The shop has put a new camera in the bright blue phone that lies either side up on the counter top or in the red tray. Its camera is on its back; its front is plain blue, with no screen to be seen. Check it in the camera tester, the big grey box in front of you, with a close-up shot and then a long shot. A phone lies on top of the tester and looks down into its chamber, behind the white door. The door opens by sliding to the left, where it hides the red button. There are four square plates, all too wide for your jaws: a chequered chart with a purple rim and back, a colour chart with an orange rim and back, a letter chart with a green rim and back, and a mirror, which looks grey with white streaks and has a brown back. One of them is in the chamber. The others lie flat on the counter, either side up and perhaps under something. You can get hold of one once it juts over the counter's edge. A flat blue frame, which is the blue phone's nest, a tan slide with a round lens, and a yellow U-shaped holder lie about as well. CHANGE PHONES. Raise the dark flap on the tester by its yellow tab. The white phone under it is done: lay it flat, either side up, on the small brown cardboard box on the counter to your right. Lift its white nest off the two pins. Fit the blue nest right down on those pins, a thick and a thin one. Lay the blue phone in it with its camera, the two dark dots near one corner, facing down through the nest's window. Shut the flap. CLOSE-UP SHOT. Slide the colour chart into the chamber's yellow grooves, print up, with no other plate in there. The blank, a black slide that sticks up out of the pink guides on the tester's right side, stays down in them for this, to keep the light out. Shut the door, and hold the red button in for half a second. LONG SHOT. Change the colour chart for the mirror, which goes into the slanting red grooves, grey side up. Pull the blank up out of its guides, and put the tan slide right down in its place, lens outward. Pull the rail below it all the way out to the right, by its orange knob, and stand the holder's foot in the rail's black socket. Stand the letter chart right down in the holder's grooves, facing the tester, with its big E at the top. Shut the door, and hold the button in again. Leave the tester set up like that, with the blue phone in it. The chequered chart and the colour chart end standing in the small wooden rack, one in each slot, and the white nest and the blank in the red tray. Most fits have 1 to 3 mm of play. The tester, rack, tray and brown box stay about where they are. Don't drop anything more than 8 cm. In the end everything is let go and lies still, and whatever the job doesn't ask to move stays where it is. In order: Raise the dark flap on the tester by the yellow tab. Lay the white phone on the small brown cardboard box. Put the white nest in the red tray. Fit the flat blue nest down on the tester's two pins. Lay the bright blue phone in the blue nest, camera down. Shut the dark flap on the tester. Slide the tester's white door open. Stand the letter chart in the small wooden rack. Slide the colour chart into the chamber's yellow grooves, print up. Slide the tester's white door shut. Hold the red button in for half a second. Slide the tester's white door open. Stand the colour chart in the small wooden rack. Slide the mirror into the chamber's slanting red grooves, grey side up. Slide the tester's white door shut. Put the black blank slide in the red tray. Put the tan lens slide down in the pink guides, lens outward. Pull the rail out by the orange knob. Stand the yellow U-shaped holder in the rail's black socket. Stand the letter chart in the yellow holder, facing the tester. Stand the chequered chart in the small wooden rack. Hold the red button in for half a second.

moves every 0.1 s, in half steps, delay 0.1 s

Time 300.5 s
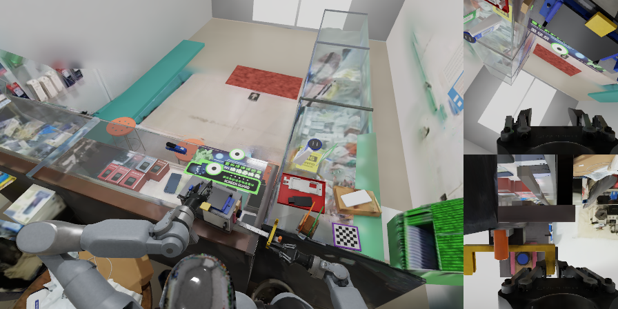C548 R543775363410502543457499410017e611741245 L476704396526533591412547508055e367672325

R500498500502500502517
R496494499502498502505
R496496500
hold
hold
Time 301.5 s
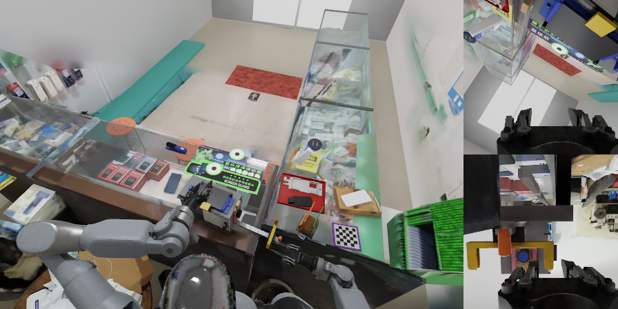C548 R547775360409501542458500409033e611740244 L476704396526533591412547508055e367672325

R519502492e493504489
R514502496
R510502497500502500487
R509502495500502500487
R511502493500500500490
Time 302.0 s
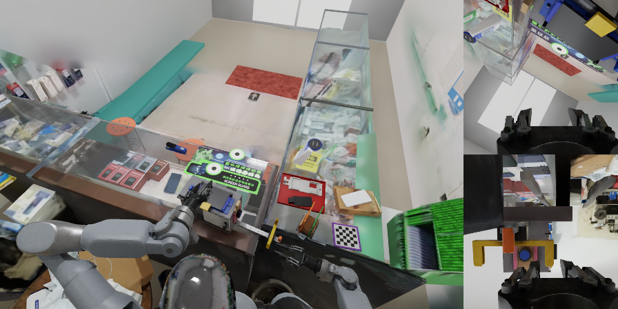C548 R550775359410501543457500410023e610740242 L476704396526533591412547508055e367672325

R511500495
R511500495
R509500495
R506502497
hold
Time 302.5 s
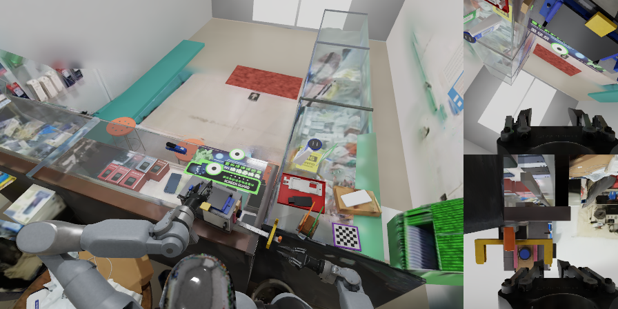C548 R553775358410501543457500410021e610740242 L476704396526533591412547508055e367672325

hold
hold
R502484502e500496496
R507442509500502502500e499488488
R508390513e499480478
R503360506e499474472
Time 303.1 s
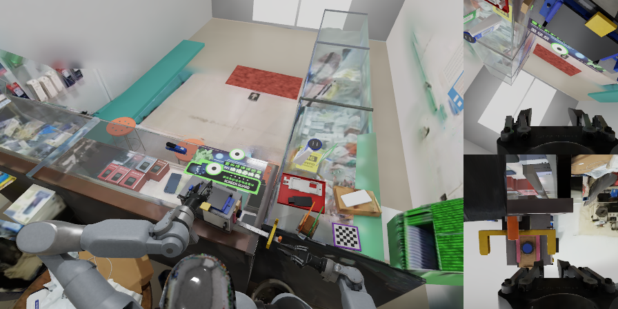C548 R555765360410500544456498410021e610738240 L476704396526533591412547508055e367672325

R493356495e496472470
R486380486502498498500e497474472
R486422484e498482482
R491468491e497492490
R496494497
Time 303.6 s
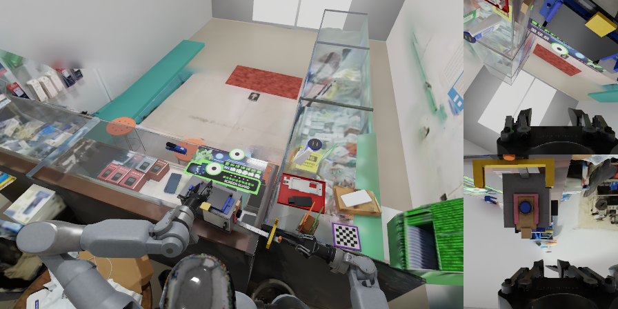C548 R553740358410500543457500410021e610733235 L476704396526533591412547508055e367672325

hold
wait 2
R498498502e502498504
R500490514498502502500e509496509
R502480532495504509500e517492520
R504470550494506513500e524488531
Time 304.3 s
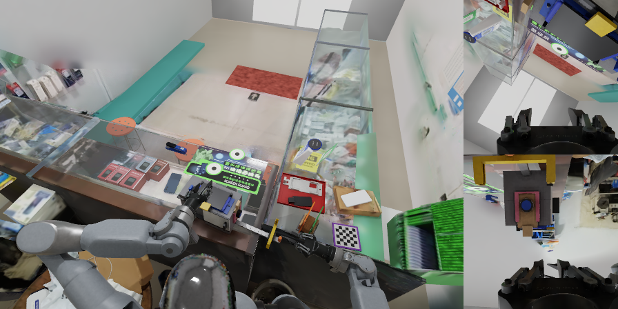C548 R553738361411498545455497411021e611731237 L476704396526533591412547508055e367672325

R508466565492510513500e529484541
R510464579490512515500e534478548
R511466591484514518500e537472558
R513472601480516519500e540466566
R514476609476516517500e539460574
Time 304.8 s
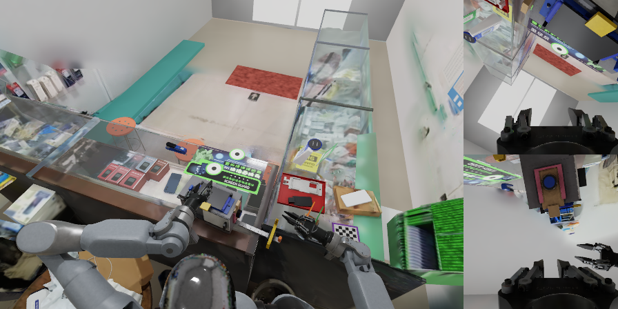C548 R556729383418490557446478419021e619725249 L476704396526533591412547508055e367672325

R512488615470516516500e538454580
R513500621466520514500e535446586
R513518621461522511500e531438587
R512534615458520505500e526430592
R516548609454522500500e518424593
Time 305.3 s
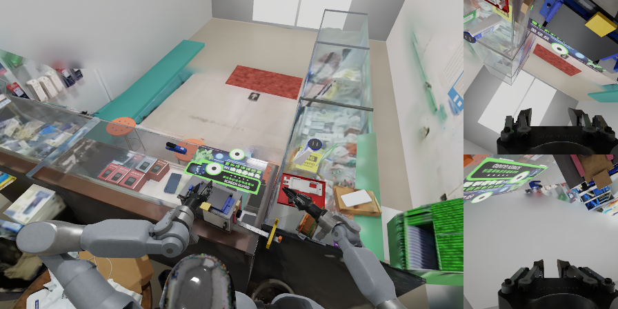C548 R560731413431502573438447443021e627711270 L476704396526533591412547508055e367672325

R518560598451524496500e509418592
R518566582451522492500e501412589
R522578566448522486500e493410588
R534574548449524482500e484404581
R540566529451524478500e475402576
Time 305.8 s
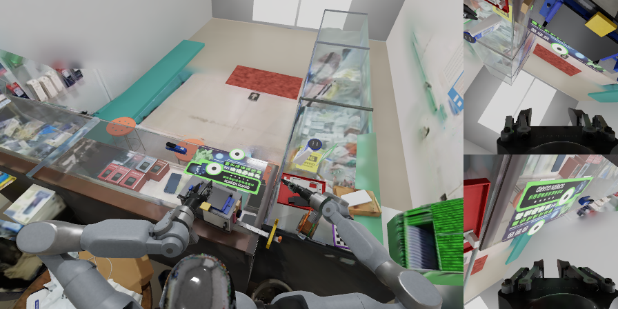C548 R566749432450542576426434488021e627690291 L476704396526533591412547508055e367672325

R548562512451522476500e466402571
R552548498452522474500e460402563
R559536487454522471500e453406556
R557520475458520471500e448408549
R561504468462520472500e445414541
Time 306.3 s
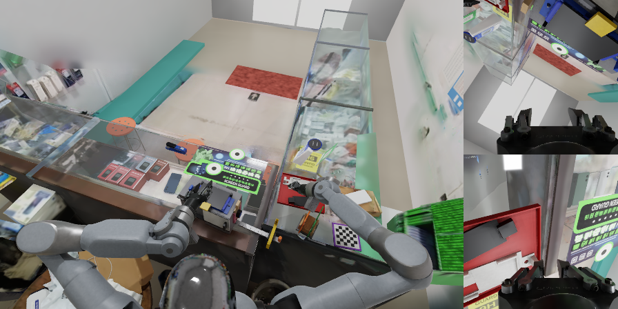C548 R579763428478580556415456529021e617667307 L476704396526533591412547508055e367672325

R560490462466518472500e442420533
R556480463470518473500e443426527
R550472462473516475500e442434521
R544466464477514479500e446442517
R538462469482512482500e451450512
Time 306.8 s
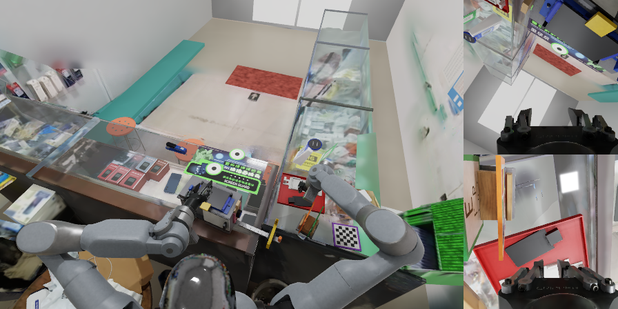C548 R591759417503595532415486551021e604650314 L476704396526533591412547508055e367672325

R531464472484510484500e459460507
R526468479488508487500e467468506
R516474486493506491500e474476503
R513482492495504493500e484486502
R506490499e494494501
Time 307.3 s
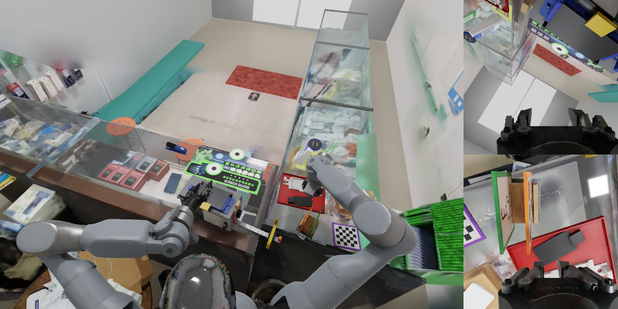C548 R596753411514597521418500557021e596642316 L476704396526533591412547508055e367672325

R502494504
R500496504
R500496502
hold
R506496487e508498485
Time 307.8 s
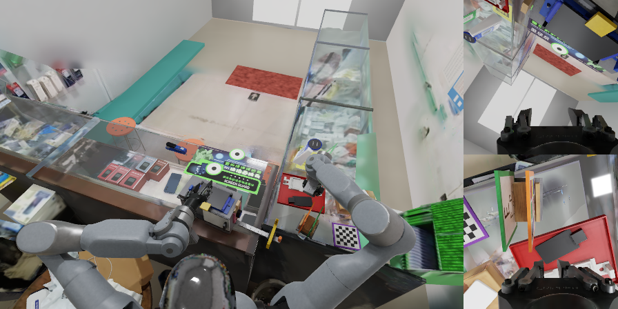C548 R596753411515597521418500557021e597641313 L476704396526533591412547508055e367672325

R520492449500502498500e524494451
R527490406e541494410
R515496379e550500385
R497506377e552512381
R479512396500498504500e544522400
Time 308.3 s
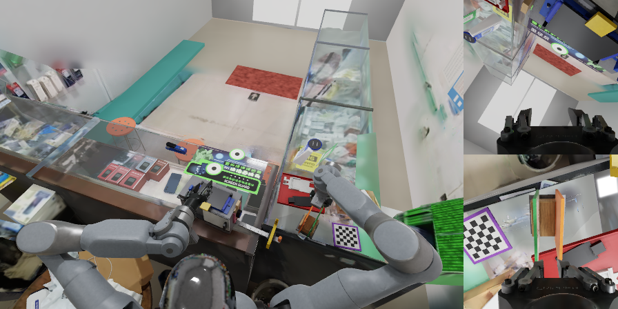C548 R601751390517596520419502558021e603641298 L476704396526533591412547508055e367672325

R473512431501496506500e530520434
R484506470e512510470
R495502493
hold
hold
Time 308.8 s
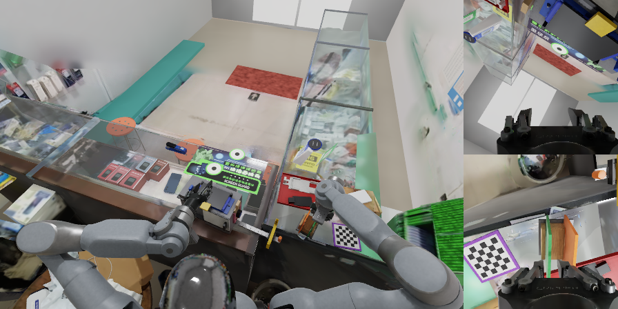C548 R598753381514597521418500557021e608644288 L476704396526533591412547508055e367672325

hold
R500516504
R503530508
R503536506
R505532507
R505528509
R505528507
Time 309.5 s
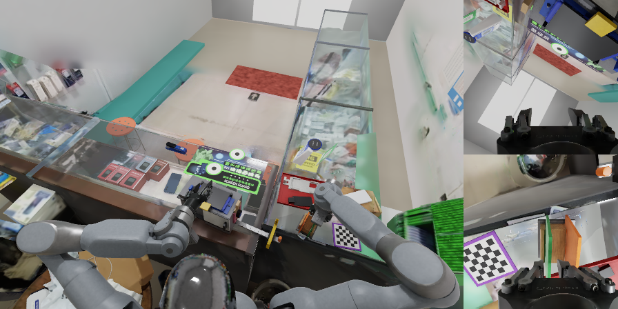C548 R599760383514597521418500557021e610647290 L476704396526533591412547508055e367672325

R502518504500502500480
R502506502500502500480
R500500502500500500488
hold
hold
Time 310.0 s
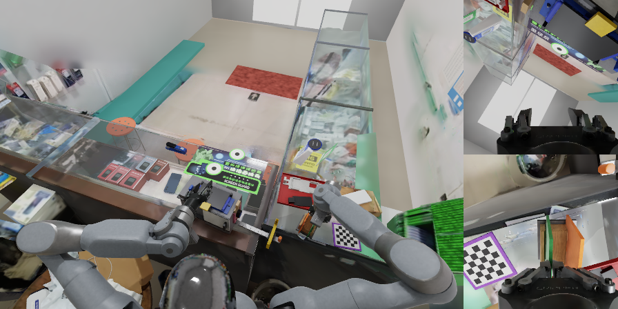C548 R599762384514597521418500557005e610647292 L476704396526533591412547508055e367672325

hold
R502488500
R500476500
R502454504
R502440504
R503438506
R503446506
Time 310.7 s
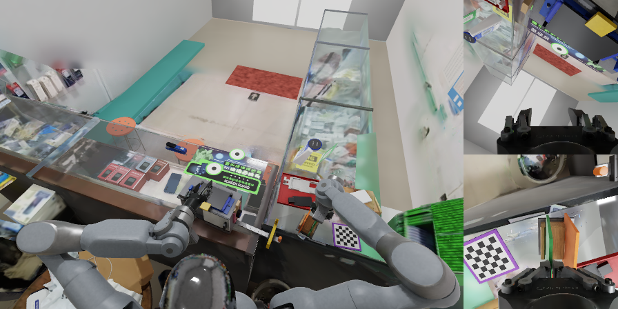C548 R599752383514597520418500557005e608645289 L476704396526533591412547508055e367672325

R502470504
R502488504
hold
hold
R497468494e490488485
R488402481e469462458
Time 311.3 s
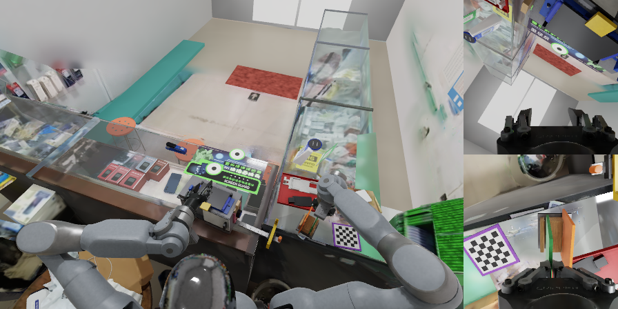C548 R599747383514597520418500557005e605641285 L476704396526533591412547508055e367672325

R481348474e451446433
R485364480506500497496e456458439
R495432493e478482468
R500484498
hold
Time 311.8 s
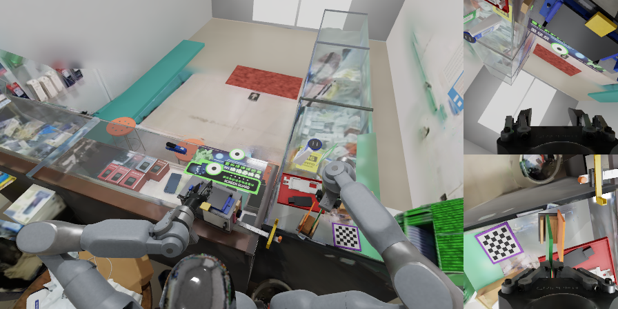C548 R595724378514597521418499557005e598633277 L476704396526533591412547508055e367672325

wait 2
R474504503e491492505
R410514507506494499496e472476516
R339534500510486497496e451460526
R297562475507478493496e434452536
R306582450503476492496e429454545
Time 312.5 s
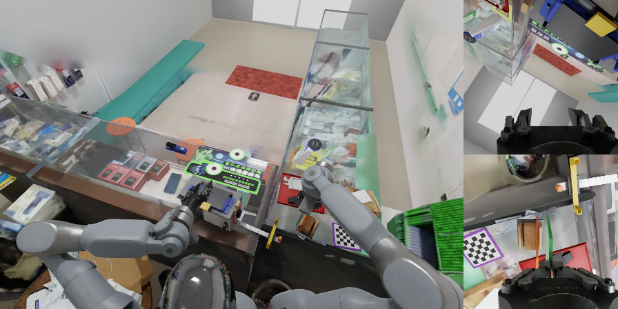C548 R569729380514595529415496552005e591628280 L476704396526533591412547508055e367672325

R349584434501478492496e434464540
R410562445499484492496e457478528
R464530468498492496496e481492512
R491510489
hold
